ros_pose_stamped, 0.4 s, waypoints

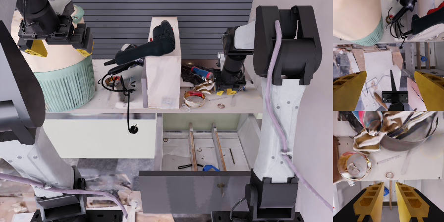R 461 -203 72, 35 -1 -94, -1 -100 1, 22. L 278 253 307, 47 -1 -88, -1 -100 1, 94. Camera -253 -2 544, 79 1 -62, 1 -100 0
right_pose: {position: {x: 0.4612, y: -0.2026, z: 0.0716}, orientation: {x: 0.984, y: -0.003, z: 0.178, w: 0.003}}
right_gripper: {position: 0.0218}
left_pose: {position: {x: 0.2781, y: 0.2530, z: 0.3065}, orientation: {x: 0.970, y: -0.002, z: 0.241, w: 0.007}}
left_gripper: {position: 0.0939}

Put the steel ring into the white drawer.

right_pose: {position: {x: 0.4569, y: -0.2012, z: 0.0009}, orientation: {x: 0.986, y: 0.001, z: 0.164, w: 0.003}}
right_gripper: {position: 0.0458}
left_pose: {position: {x: 0.2783, y: 0.2529, z: 0.3068}, orientation: {x: 0.970, y: -0.002, z: 0.242, w: 0.007}}
left_gripper: {position: 0.0940}
